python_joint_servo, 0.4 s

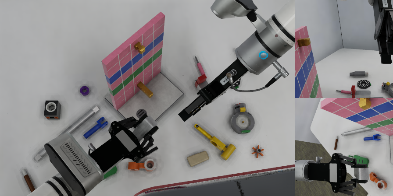R joints 47 108 -74 -49 66 105 -22, 297 -60 209, -28 66 -69, 42 -56 -71, 35. L joints 10 -116 114 77 -111 -42 120, 295 26 156, 53 -78 -32, -84 -54 -7, 24. Camera 100 55 831, 35 -6 -93, -16 -99 0
right.servo_j([0.821, 1.878, -1.296, -0.862, 1.145, 1.840, -0.389])
right.gripper.move(0.035)
left.servo_j([0.183, -2.017, 1.997, 1.341, -1.935, -0.730, 2.101])
left.gripper.move(0.024)

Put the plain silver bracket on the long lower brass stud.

left.servo_j([0.160, -2.010, 2.030, 1.305, -2.024, -0.727, 2.188])
left.gripper.move(0.000)
